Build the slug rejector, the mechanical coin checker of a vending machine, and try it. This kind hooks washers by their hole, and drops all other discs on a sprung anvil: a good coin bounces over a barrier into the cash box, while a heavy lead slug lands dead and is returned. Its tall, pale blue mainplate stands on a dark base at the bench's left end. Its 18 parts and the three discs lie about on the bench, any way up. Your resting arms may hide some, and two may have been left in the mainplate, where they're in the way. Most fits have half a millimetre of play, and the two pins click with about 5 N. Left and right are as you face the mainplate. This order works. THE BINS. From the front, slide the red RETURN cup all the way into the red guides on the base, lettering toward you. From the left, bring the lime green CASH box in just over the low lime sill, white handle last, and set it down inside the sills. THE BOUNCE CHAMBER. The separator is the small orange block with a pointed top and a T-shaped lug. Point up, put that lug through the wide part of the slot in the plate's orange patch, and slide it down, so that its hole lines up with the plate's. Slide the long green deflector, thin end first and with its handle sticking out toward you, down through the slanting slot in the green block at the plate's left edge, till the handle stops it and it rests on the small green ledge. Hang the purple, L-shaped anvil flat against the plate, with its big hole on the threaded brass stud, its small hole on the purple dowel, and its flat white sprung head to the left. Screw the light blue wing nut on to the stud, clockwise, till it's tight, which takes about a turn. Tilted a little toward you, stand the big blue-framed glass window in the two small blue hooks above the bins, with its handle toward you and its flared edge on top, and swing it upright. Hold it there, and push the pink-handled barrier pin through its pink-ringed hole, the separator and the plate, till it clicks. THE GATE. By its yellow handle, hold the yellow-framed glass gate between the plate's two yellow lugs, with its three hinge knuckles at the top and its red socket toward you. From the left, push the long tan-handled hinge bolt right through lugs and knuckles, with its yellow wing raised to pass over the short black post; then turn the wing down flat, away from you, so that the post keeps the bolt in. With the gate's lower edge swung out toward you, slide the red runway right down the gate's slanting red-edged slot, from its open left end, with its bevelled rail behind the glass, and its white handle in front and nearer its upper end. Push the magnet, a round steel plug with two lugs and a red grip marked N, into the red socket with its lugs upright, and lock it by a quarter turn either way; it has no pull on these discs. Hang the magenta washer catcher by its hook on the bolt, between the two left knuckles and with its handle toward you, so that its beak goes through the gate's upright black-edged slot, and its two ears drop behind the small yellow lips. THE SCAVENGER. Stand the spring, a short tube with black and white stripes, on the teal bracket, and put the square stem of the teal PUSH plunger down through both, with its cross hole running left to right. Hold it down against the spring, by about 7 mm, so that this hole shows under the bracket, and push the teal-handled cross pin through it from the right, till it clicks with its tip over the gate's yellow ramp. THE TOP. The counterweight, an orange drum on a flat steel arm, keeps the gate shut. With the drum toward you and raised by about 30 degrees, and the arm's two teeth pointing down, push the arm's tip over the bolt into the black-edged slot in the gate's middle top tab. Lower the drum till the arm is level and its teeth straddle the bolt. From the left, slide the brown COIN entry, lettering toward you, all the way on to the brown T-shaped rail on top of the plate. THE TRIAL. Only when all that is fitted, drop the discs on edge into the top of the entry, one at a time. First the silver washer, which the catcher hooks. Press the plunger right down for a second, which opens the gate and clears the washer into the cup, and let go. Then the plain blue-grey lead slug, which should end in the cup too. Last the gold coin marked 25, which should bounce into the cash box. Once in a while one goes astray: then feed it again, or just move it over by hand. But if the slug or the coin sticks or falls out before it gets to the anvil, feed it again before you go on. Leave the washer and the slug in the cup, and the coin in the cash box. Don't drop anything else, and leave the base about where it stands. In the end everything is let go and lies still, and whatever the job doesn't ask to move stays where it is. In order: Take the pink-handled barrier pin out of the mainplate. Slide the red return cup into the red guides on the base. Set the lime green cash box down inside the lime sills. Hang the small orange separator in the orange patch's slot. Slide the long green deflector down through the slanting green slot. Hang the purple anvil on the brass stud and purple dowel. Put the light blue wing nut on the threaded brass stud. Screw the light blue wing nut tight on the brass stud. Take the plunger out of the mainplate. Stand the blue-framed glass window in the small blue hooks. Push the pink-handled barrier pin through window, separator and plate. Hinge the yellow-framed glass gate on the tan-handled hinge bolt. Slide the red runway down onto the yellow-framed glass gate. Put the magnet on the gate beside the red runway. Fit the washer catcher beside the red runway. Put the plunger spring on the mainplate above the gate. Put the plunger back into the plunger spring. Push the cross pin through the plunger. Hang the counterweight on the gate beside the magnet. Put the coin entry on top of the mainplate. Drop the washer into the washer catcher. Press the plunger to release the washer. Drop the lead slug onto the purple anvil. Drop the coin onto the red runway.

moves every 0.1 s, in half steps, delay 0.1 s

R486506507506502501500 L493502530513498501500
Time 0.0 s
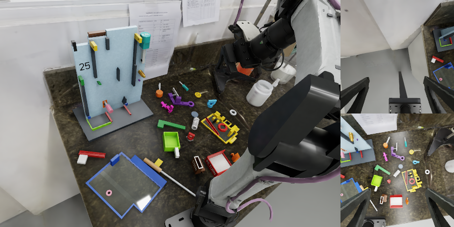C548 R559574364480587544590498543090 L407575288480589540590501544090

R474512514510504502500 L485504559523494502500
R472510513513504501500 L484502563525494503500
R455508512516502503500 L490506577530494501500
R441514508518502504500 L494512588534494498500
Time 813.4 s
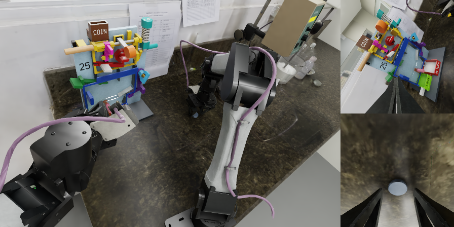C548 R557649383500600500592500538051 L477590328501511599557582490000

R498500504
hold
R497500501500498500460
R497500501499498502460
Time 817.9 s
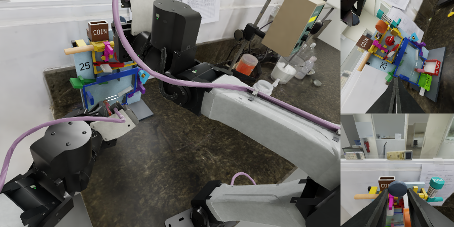C548 R477557358440507580580499560031 L477590328501511599557582490000

R478444505519502520490
R483446508519502520490
R487444505517502519490
R491442505517502519490
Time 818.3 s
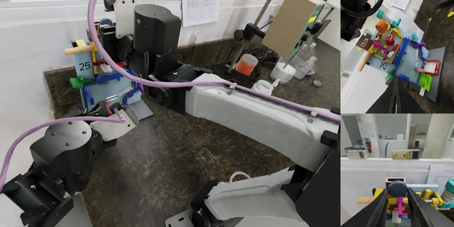C548 R473559360440507579580498561031 L477590328501511599557582490000

R498440504516502518490
R500440504516502518490
R500440504514502518490
R499440506514502518490
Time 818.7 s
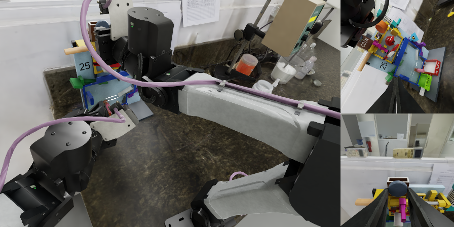C548 R471561361440508579579498561031 L477590328501511599557582490000

R499440506514502518490
R503438504513502519490
R506434501515502520490
R507430499515502520490
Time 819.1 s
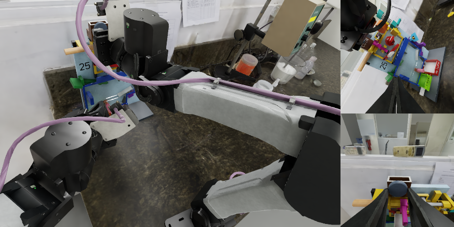C548 R470563362440509579579497561031 L477590328501511599557582490000

R508428497515502520490
R510430498515502520490
R510430498515502520490
R510436498514502518490
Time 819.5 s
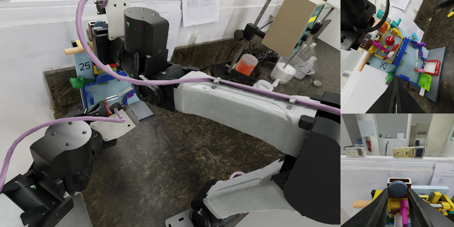C548 R470560362439506579579498561031 L477590328501511599557582490000

R510448498511502514490
R508464497508500511490
R508478497504500506490
R504494500
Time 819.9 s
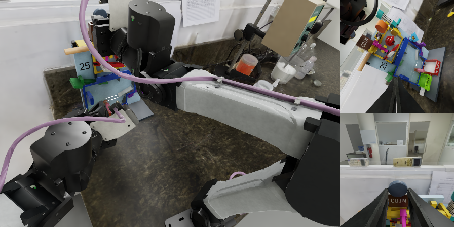C548 R471553361440497580580500560031 L477590328501511599557582490000

R500504500
R498508499
R498508499
R498508499
R498508499
R498508499
R500508500
R500506500
R500506500
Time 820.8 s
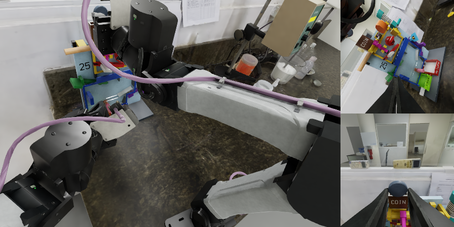C548 R471553361440498580580500560031 L477590328501511599557582490000

R500504500
hold
hold
hold
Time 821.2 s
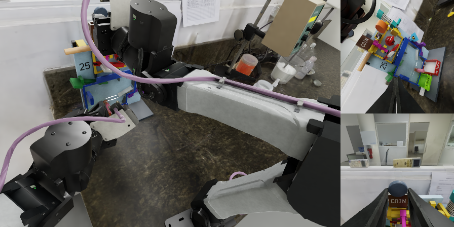C548 R471554361440499580580500560031 L477590328501511599557582490000

hold
R495502506498500499490
R490504513497498496490
R484502519
R481502526
R481512526
R482520525498500499490
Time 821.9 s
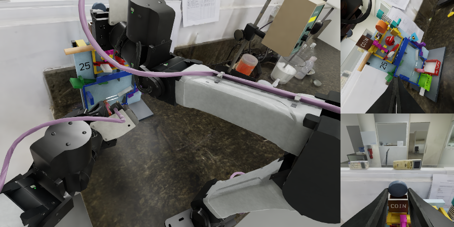C548 R469553364439499579579500561031 L477590328501511599557582490000

R487518518
R490516513
R493514510
R496518509500500500490
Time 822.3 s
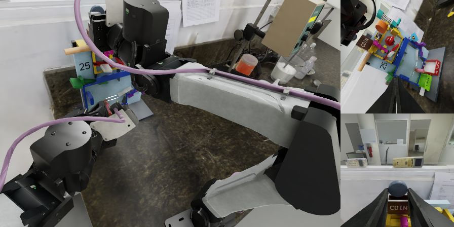C548 R468554365439500580580500561031 L477590328501511599557582490000

R496522509
R496526509
R496528509
R494528508
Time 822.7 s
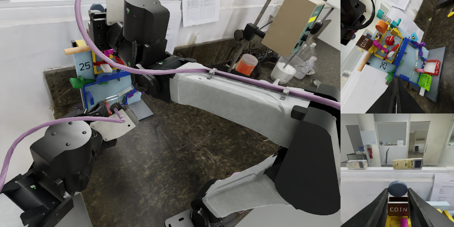C548 R468554365439499580580500561031 L477590328501511599557582490000

R495524506
R496512503
hold
R502494501
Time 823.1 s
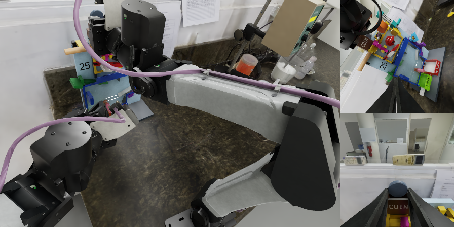C548 R467558366439501579579500561031 L477590328501511599557582490000

R502498501
hold
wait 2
R501500498500500500514
R501500498500500500512
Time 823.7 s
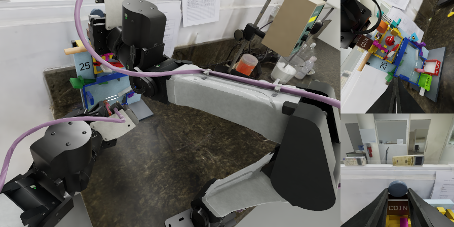C548 R468557366439501580580500561032 L477590328501511599557582490000

R501500498500500500511
hold
hold
hold
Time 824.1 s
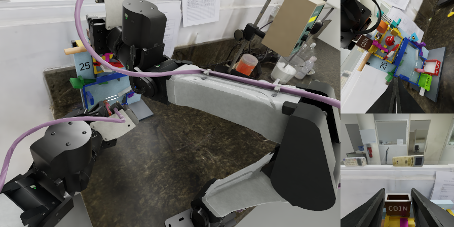C548 R468557366439500580580500561043 L477590328501511599557582490000

R506498492
R511494485497500496500
R515492483
R517480477
